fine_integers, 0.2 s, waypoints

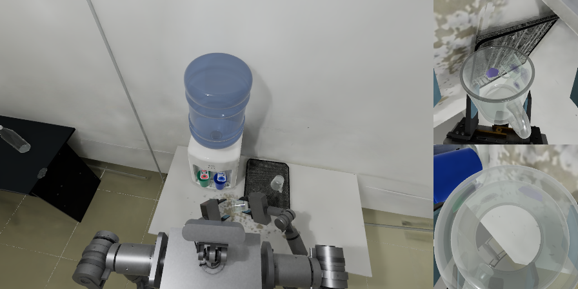R 349 -138 132, 35 67 -65, -68 -30 -67, 66. L 321 -36 138, 60 -61 -53, 77 26 58, 82. Camera -104 -18 1386, 55 3 -83, 7 -100 0
34896,-13847,13218,-20214,10563,44,6620,32097,-3639,13778,14836,15198,-250,8189

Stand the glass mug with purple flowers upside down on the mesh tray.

35064,-14079,13327,-20124,10586,-49,5916,32094,-3569,13903,14918,15205,-259,8198
